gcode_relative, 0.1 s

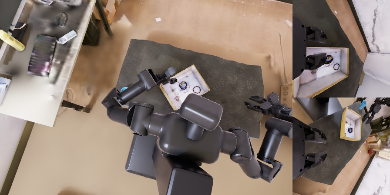R 325 -435 261, 35 44 -83, 78 -63 0, 34. L 396 97 161, 48 -47 -74, -70 -71 0, 43. Camera -11 201 1403, 15 4 -99, 26 -97 0

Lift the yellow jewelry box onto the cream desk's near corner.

T1 G91 G1 X0.0 Y0.0 Z0.0 A0.0 B0.0 C0.0 S34.5
T2 G91 G1 X3.7 Y-2.9 Z-6.9 A0.0 B0.0 C0.0 S44.4
